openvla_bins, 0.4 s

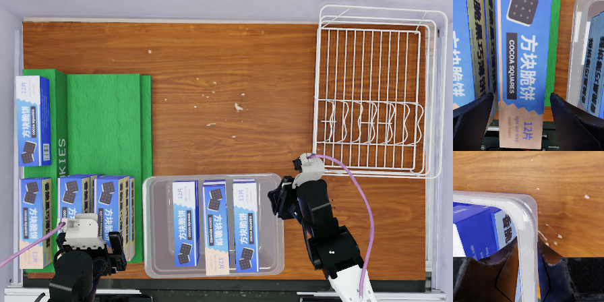R 119 104 867, -37 -46 81, 91 -2 41, 17. L -272 197 782, -4 -56 83, 100 -1 4, 67. Camera 971, 0 2 -100

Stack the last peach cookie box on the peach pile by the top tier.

128 128 128 128 128 128 2 161 123 111 124 127 127 202
